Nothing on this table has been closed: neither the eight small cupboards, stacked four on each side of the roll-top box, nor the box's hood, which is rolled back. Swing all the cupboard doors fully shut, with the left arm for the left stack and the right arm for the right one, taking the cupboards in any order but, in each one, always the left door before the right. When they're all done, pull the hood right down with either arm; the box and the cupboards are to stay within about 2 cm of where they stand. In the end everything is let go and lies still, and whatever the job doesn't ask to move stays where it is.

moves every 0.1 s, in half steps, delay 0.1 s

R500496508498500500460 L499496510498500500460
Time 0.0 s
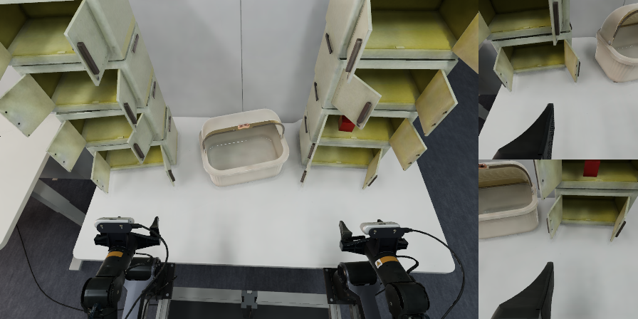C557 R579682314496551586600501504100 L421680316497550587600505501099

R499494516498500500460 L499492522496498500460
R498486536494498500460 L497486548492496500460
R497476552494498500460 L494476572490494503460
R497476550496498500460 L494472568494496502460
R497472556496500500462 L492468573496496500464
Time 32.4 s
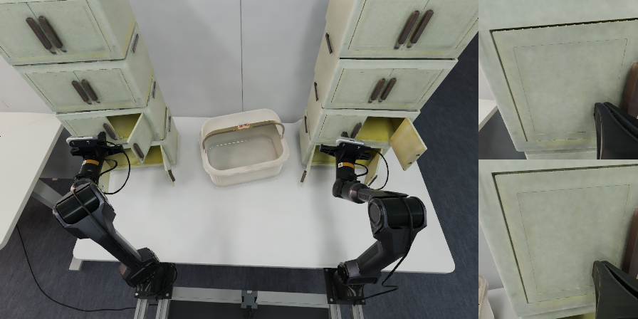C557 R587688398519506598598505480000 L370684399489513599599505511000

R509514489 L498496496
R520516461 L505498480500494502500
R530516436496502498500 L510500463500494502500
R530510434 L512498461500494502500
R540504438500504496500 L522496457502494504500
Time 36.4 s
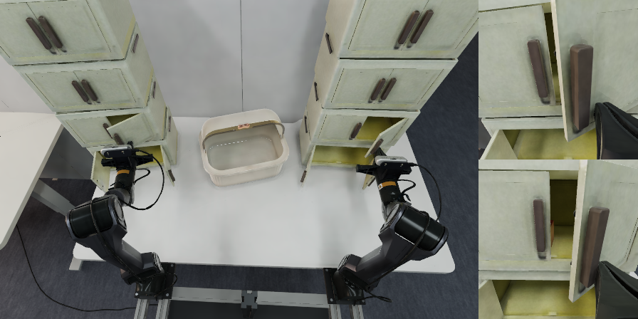C557 R610688383507508599600497493000 L394689392483515597598507516000

R489508559 L480498541
R497508556496502502500 L484498537
R503510556 L486498537
R507510548 L488498531
R508510536 L493498524
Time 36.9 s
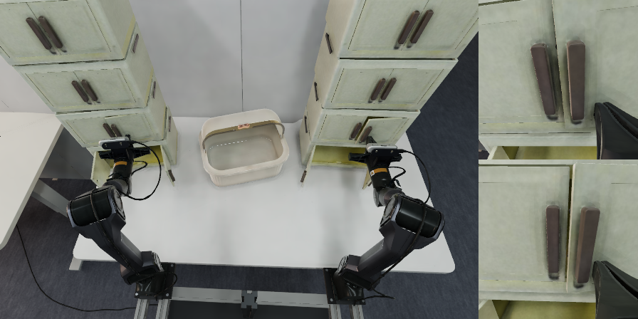C557 R607688395505508600600498495000 L390690400482515597598508517000

R511510519 L497498514
R511512511 L499496510
R510512499 L500498502
R509514489 L500500496
R498522464496506502500 L499504474
R484528439496506502500 L497510454496498500500
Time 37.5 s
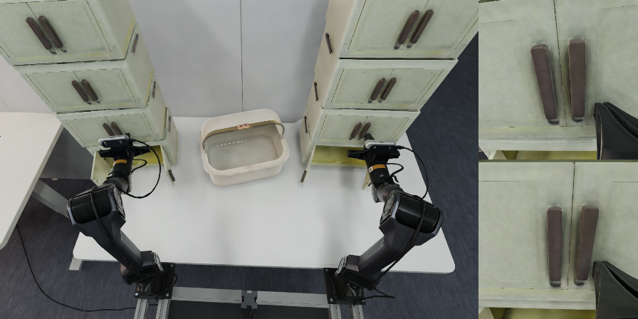C557 R606691393506510599600498495000 L390691399481517597598508518000

R487518447498506502500 L500506458
R472512458 L490502459
R462510468500502502500 L480502461500498502500
R456512470 L478502459
R462512474500500502500 L482502465500498502500
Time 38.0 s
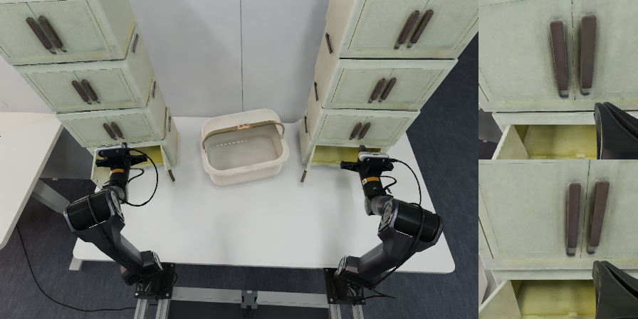C557 R598694385505512599600500495000 L386694390480519596598508519000

R473510480 L486498473
R479506485 L489496479
R483504489500502502500 L489496485502498502500
R487504491 L491496488
R490504493 L493494490
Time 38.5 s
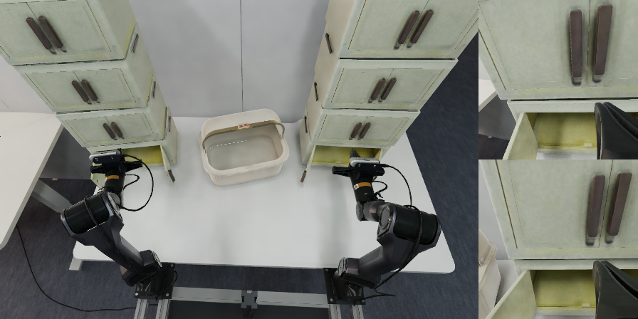C557 R592695383504512599600502496000 L384695387478519596598508520000

R490506493 L493496490
R490504493498502500500 L493498490
R490504493 L493498490500500502500
R496504494 L498498492
R502508494 L502500494
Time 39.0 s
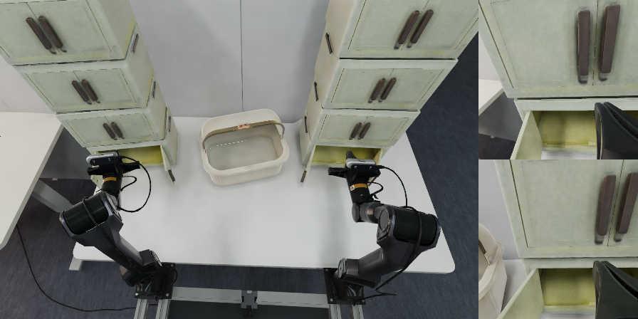C557 R589695382503511599600503497000 L382695385478519596597509521000

R506508496 L502498496
R506508496 L502498498
R506506498 L502496498
R506506498 L502496498
R506506498 L502496498
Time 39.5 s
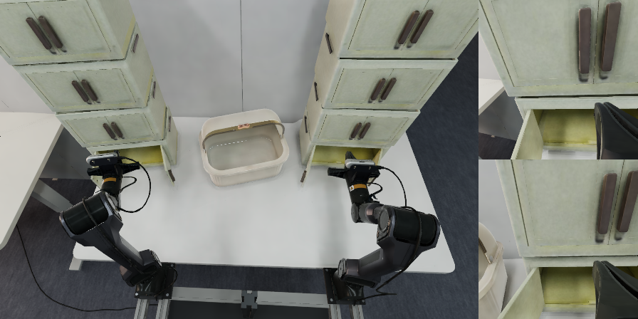C557 R589695382504512599600502496000 L382695385478519596597509521000

R504506498 L502496498
R502504498 L502496500
hold
hold
hold
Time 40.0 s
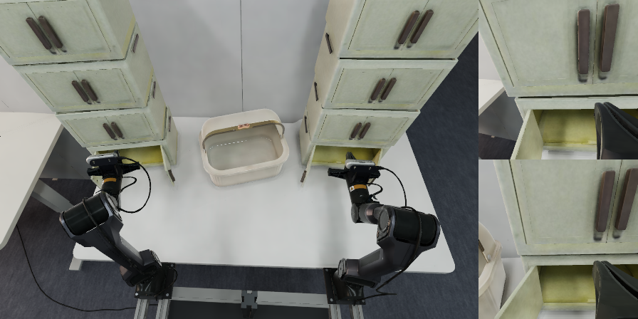C557 R590696381505513599600502495000 L382694385478519596597509521000

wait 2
R490502503 L492502498498498498500
R480506503498500500500 L482506495
R454514509494500500500 L455514489494496498500
R437520512490502501500 L433522484492496498500
R427526512488504501500 L421526485490496497500
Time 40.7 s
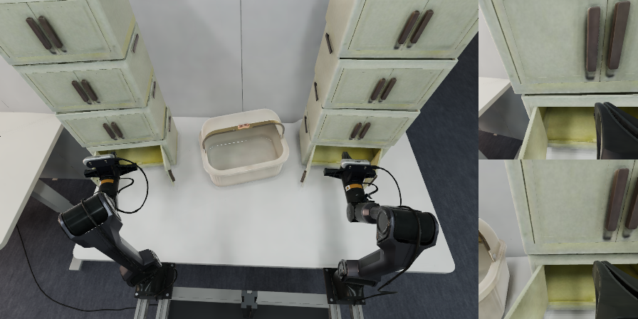C557 R583697382504514599600502496000 L376696383476520595597509523000

R427528514486506501500 L415530483490498497500
R437522516488506501500 L423526484490498497500
R435522516488506499500 L423528482490498497500
R427522516488506499500 L421530483488498497500
R427522514488506499500 L423530482488498497500
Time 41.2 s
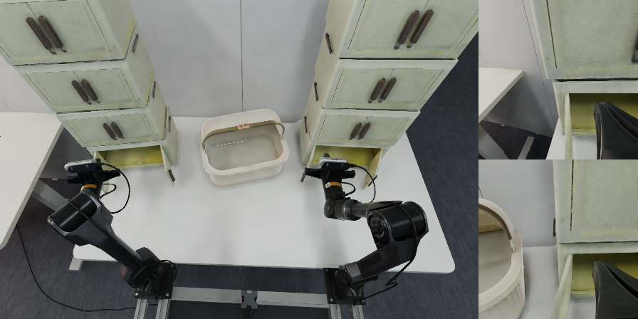C557 R567701384507523597600501493000 L361700379475526593597509524000

R427526512488508501500 L427538480488498497500
R424532508486508501500 L431544478488498495500
R424534508486510499500 L435548478488498495500
R438550502484512497500 L447558479488500495500
R448566497482514497500 L457568482486502495500
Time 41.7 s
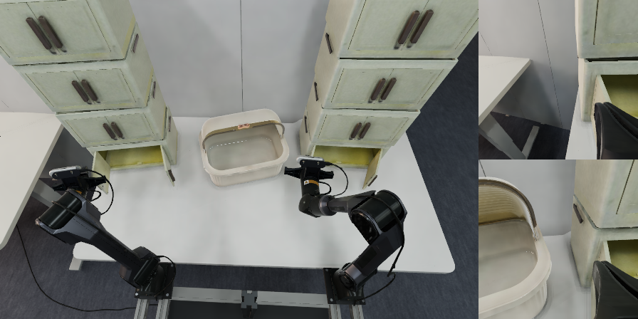C557 R551709384513534593599499486000 L348709374476534591597508523000

R470550496488510497500 L471552490490502497500
R496542492492510496500 L494542494492502496500
R516538491494510496500 L510536499492502496500
R543528485494510496500 L536528504492502496500
R567518478494510494500 L559526509492502494500
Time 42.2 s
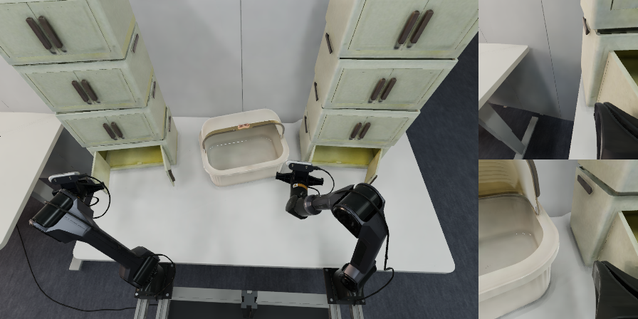C557 R551717382519540590598496481000 L348716373478538590598507521000

R561510482496508496500 L550520507494500496500
R564502494498506498500 L547510515496500498500
R570498502498506498500 L549506523494498496500
R560498505 L543506522494498496500
R561498515500502498500 L542506532
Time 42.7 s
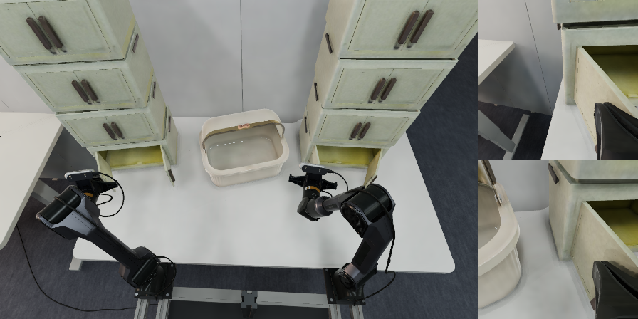C557 R566718380526543586596492475000 L361717377482541590598504518000

R566498524500502498500 L542508540496498498500
R554498525 L534506536
R554498533500502498500 L532506542498498498500
R557498545500502498500 L531506550
R547496543 L523504545498498498500
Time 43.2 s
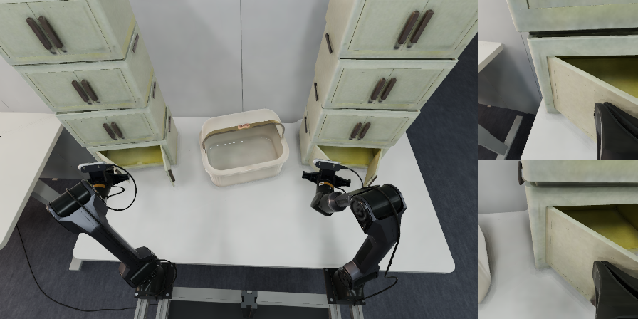C557 R579719384530544585595490472000 L369717385483541589598504517000

R539496558 L513504553
R538500568500498496500 L507504560
R527500559 L503506548
R517500555502496496500 L498506542
R511500553502494498500 L496506540
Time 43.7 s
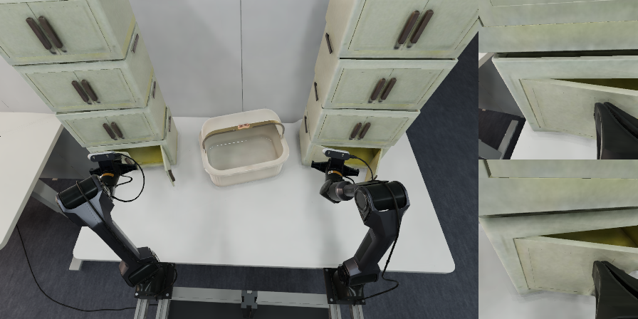C557 R587718394531543585595490471000 L373717395483541590599504517000

R509500548 L494506534
R506500538 L494506526498496498500
R501502524 L493508514
R499502516 L493506512
R500500508 L498500504
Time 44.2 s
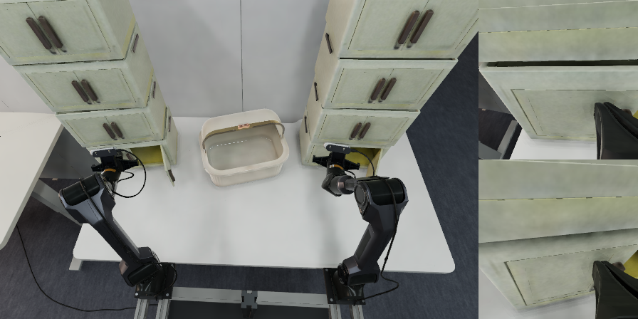C557 R588718399530543585595490472000 L373718398483542589598504517000

R502498502 L504496496
R505496484500496498500 L520492473500496500500
R510494467 L537486450498494500500
R510494465 L537488450
R518492461500498500500 L545490453
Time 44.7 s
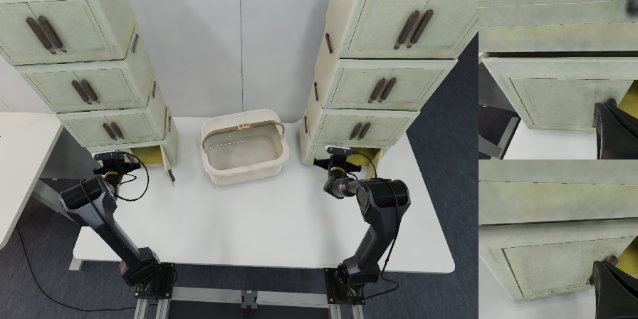C557 R589719395529545585596488474000 L378716392481543588598504519000

R525490454 L558494457
R533488448502498498500 L568494456500498498500
R524490463 L548496469
R528490464502498498500 L548498471502500498500
R534490462502498496500 L558500469502500498500
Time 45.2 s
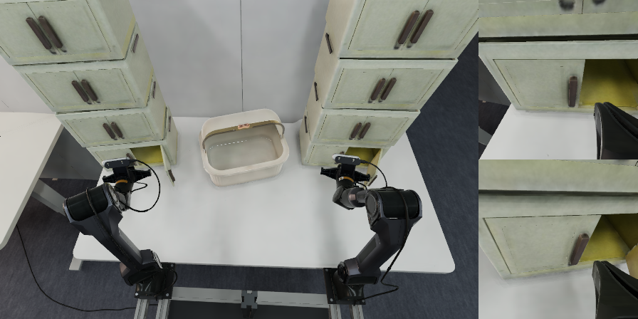C557 R594718385528546584596487475000 L389715384481544588598503519000

R541492454 L572502464500502496500
R528492468 L551502473
R528492468502500498500 L551504473
R534490464502502496500 L560504470500502496500
R543494453500502496500 L572504464
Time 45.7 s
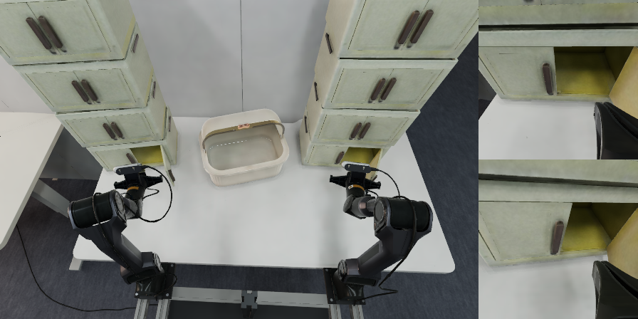C557 R602717376530547583595485474000 L403715377484544588599501517000

R530496466 L549502473500502496500
R532496468500500496500 L549504473500502496500
R538496466500500494500 L559504473500504496500
R546496457498502494500 L572506466500506494500
R530498470 L547504475
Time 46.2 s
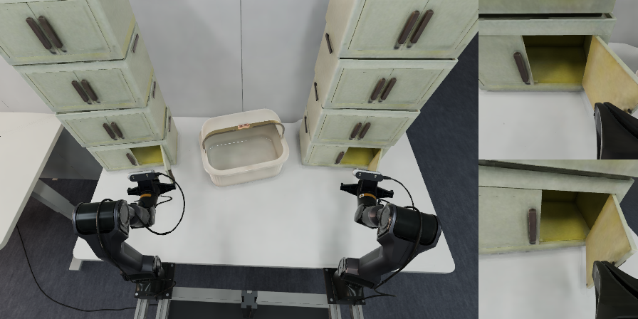C557 R611717367534547582594481472000 L417716371490545589599499512000

R535498480500500496500 L549504489500502496500
R547500483498500496500 L564504502502504496500
R539498488 L554504505
R541498508498498496500 L542504532
R548498527 L537504558502496500500
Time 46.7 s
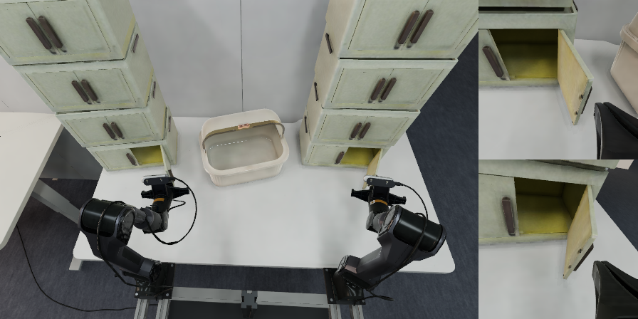C557 R619717363536548580593477472000 L428717370494545589600496509000

R548498529500498496500 L534502560
R538504540500494498500 L513506559502492500500
R531508550498490500500 L496510562500488502500
R509510552498486502500 L466510540500488504500
R487508549498484502500 L439510512498488504500
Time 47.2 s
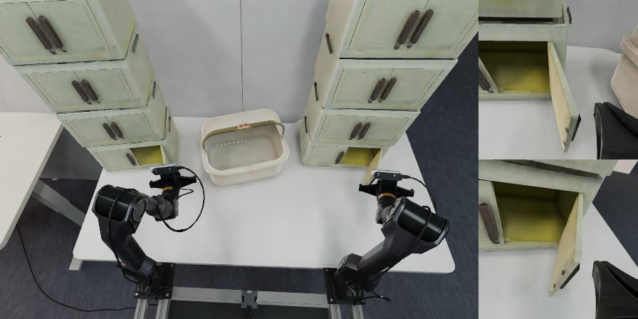C557 R626717371533547582594475476000 L431717382489542590599498513000

R462508544500484504500 L418510497496488504500
R449506547500482506500 L415510493498492504500
R456504539500486506500 L434510494498494504500
R460504544500488506500 L436508504498496502500
R459504552500486504500 L433508516498496502500
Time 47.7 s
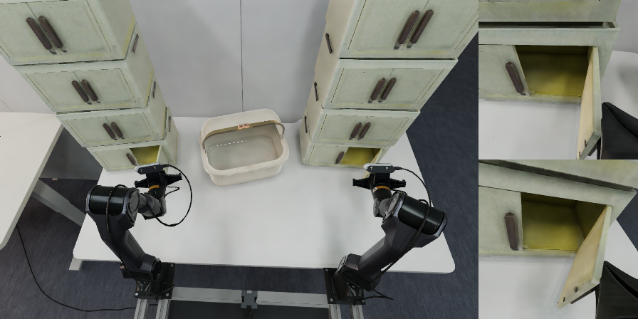C557 R618718378524548584596477486000 L414717382481541589598501521000

R465502548500488504500 L441510519
R471502552500490504500 L444508533500498502500
R473502558500492506500 L441508546
R477502553500494504500 L448506543
R483500553500494504500 L453506553500502498500
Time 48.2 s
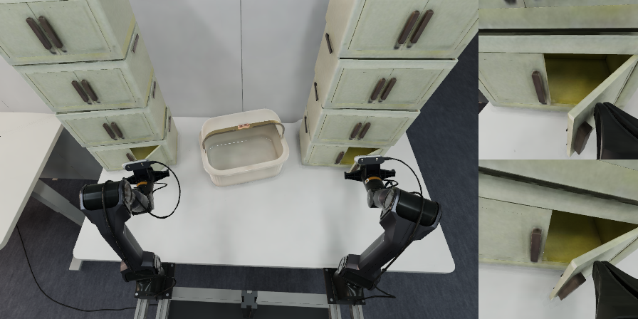C557 R611718388516549586597478494000 L401717387478539589597503523000

R487500555500494504500 L456508563502504498500
R491502547 L465508554
R492502541 L473506552
R492502539500496502500 L479506553500504498500
R496502534 L485508545
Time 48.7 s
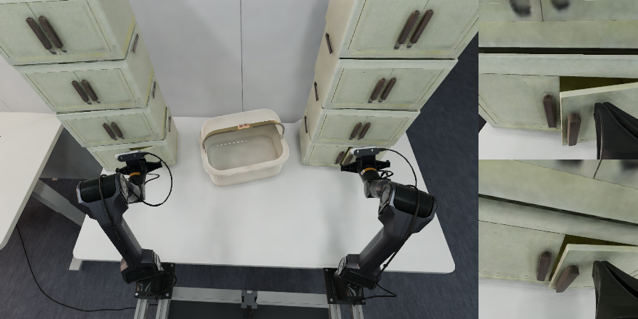C557 R609718396513549586598479497000 L394717398480537591598502521000

R498502528 L490508533
R497502518 L493508518
R499502514 L495508512
R490496507 L495504510
R484490501500498502500 L494502508
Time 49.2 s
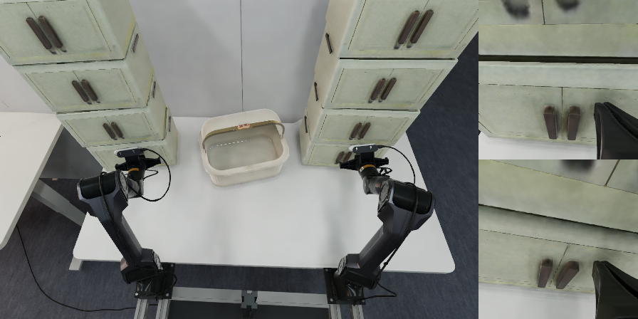C557 R609718398513550586598479498000 L393718401481537591598501520000

R463480484498494502500 L496502504500502500500
R446470467498492502500 L496500498
R450474467498492502500 L496500496
R440476473496492504500 L495500490
R433472480494490504500 L497498482
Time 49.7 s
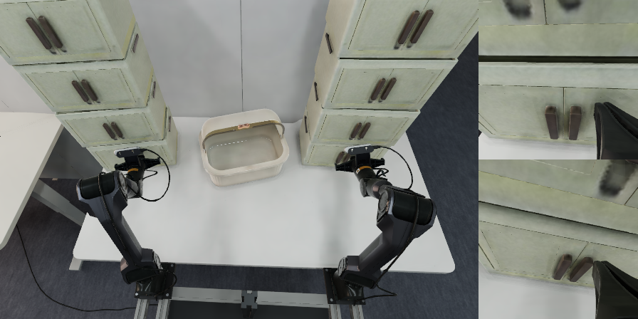C557 R600714393508551586598479503000 L393718400482538591598502519000

R421468481494488506500 L499496476500502498500
R443478485494492506500 L499496484
R444480493494492506500 L499494478502502498540
R434478498494490506500 L498494472502502498540
R420472501494486506500 L498492464502502498540
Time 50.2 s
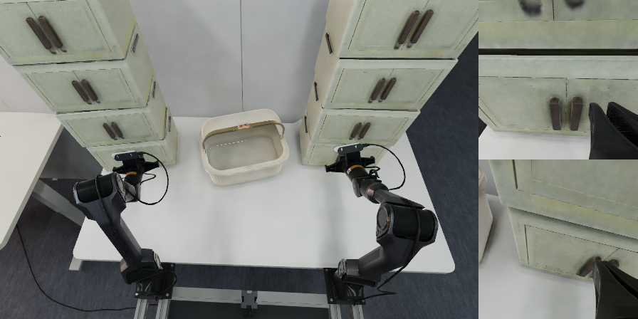C557 R586709390500555583597481512000 L393717395483537591598501518031

R442472505498490504500 L499494474502502500540
R442468509498492506500 L500494472502502500540
R433464512498490506500 L500494468500502500539
R421460515496486506500 L500494462500502498522
R441466513498490504500 L500494472500502498508
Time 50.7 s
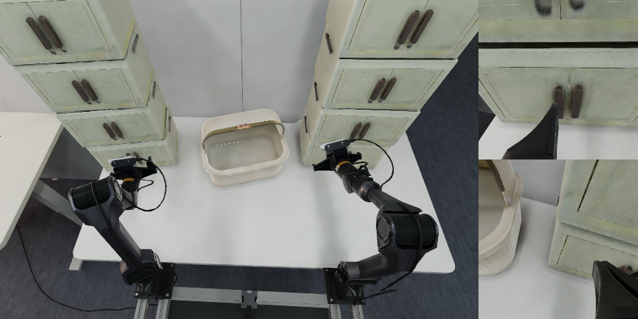C557 R572704390491558581596485522000 L392715388484537591599501517098

R443468513498490504500 L500494472
R435466514498488504500 L500494468
R421460515496486506500 L500494462502502500500
R441466513498490504500 L500496472
R443470513496490504500 L503496476
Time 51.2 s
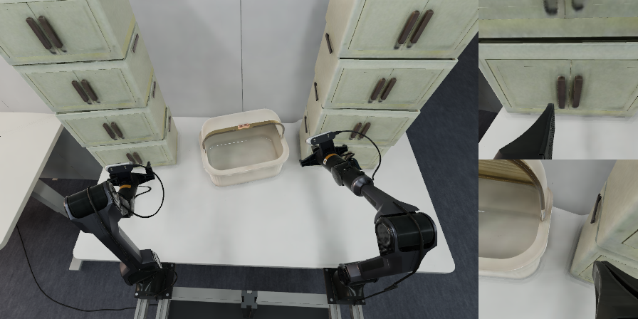C557 R558698392483560578594487531000 L392714382485536592599501516099

R441472511496490504500 L503496478
R439474514496490504500 L501496478
R445480513496490502500 L501496482
R457488513496492502500 L501498486
R465490510496494502500 L501498488
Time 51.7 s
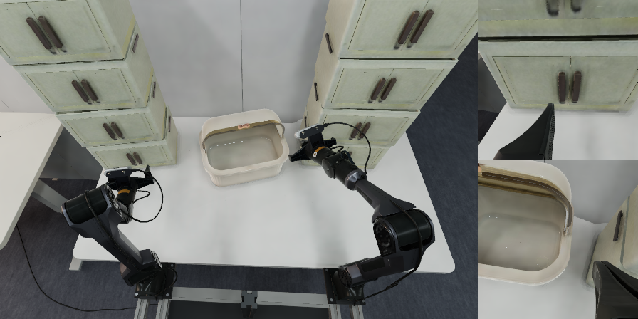C557 R547693393476562575592490537000 L393713377485536592599501516099

R471492510 L500500492
R475492509498496500500 L500500494
R478494509 L500500494
R478494509500496500500 L500500494
R478494509 L500500494
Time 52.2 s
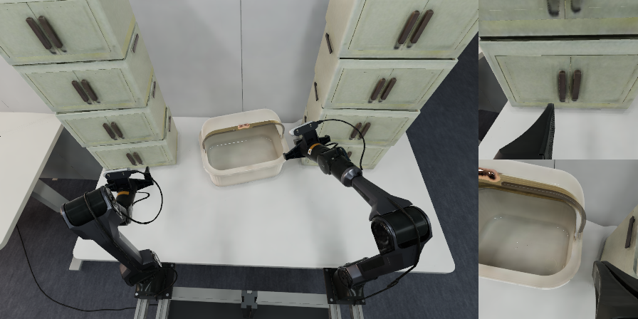C557 R543692393474563574591491540000 L393713376485536592599501516099

R481492511498496500500 L502500496
R487494511
R490496509
R492500506
R494500506
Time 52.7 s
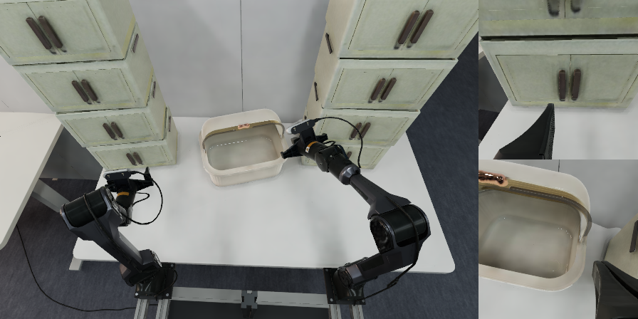C557 R541691394473563573591491541000 L393713376485536592599501516099

R496500508
R496500508
R496500506
R498500504
hold
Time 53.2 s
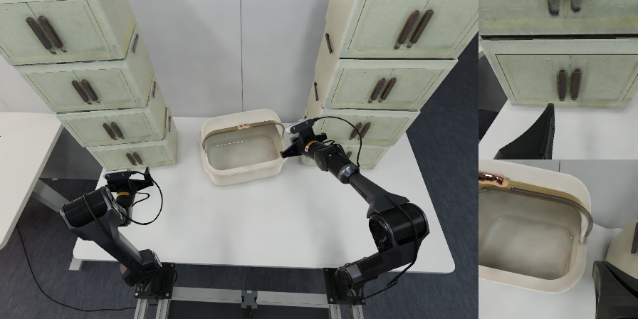C557 R541691395473563573591491541000 L393713376485536592599500516099

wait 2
R488494501
R478490501500496502500
R454482503498492502500
R436474502498486502500
R440478499496488502500
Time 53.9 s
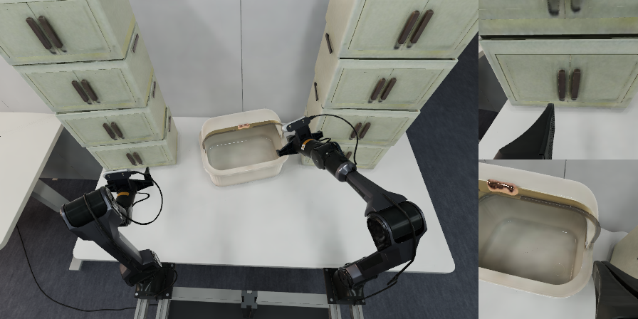C557 R534689395469563571589493545000 L393713376485536592599500516099

R438478500496488502500
R432476502496488502500
R424474502494486502500
R420472503494486502500
R420472503492486500500
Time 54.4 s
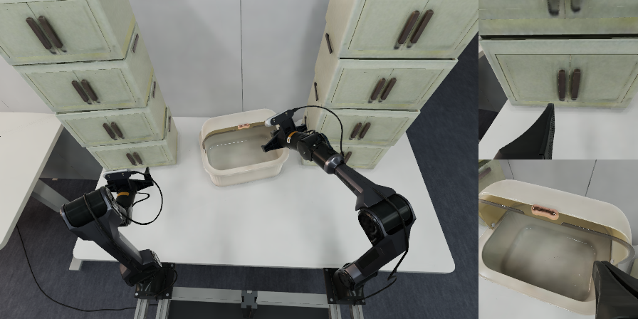C557 R519683396461564566585496553000 L393713376485536592599500516099

R422474504492488500500
R422476510492488498500
R423478514490488499500
R445486511490492499500
R455492517488494495500
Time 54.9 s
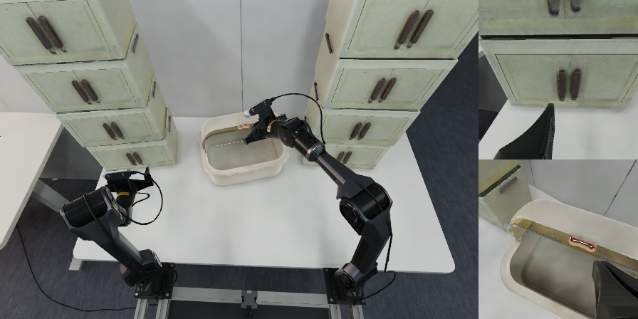C557 R502678400456567559580499560000 L393713376485536592599500516099

R461496524488494493500
R468506540483496489500
R479514551479498485500
R489532547483502487500
R500546536487502491500
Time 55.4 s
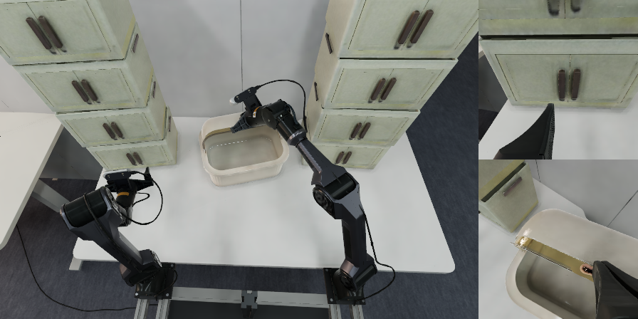C557 R494679408459576551578500562000 L393713376485536592599500516099

R505556522490502493500
R507556516492502492500
R508540508494500494500
R508526504496500496500
R508526498
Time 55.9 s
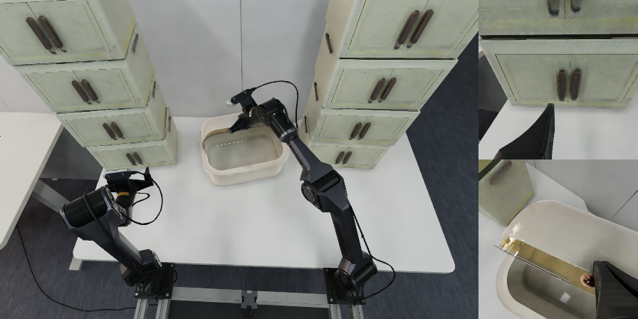C557 R494686411462579548578500562000 L393713376485536592599500516099

R510526493498500498500
R511528485500500500500
R515528477502500500500
R518530467502500502500
R520530459504500504500
